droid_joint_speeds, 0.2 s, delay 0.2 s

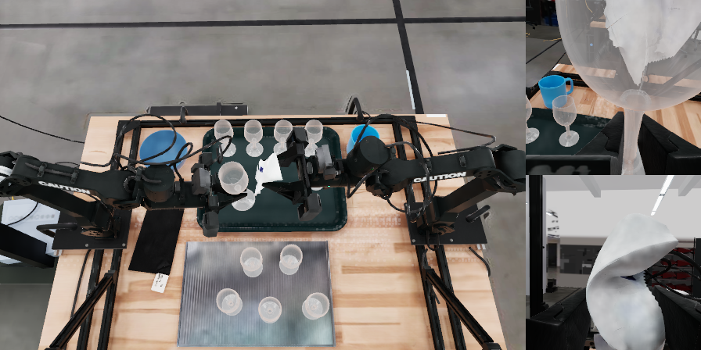R joints 0 82 60 37 -8 1, -14 4 429, -12 96 25, 99 11 2, 40. L joints -6 67 49 5 -13 -6, -4 58 312, 13 -96 -24, -99 -14 5, 8. Camera -302 4 1047, 42 1 -91, -1 -100 -1

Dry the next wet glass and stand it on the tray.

[-0.01, 0.15, 0.26, -0.11, -0.01, 0.01, 0.56, -0.20, 0.08, -0.15, 0.41, -0.50, -0.13, 1.00]
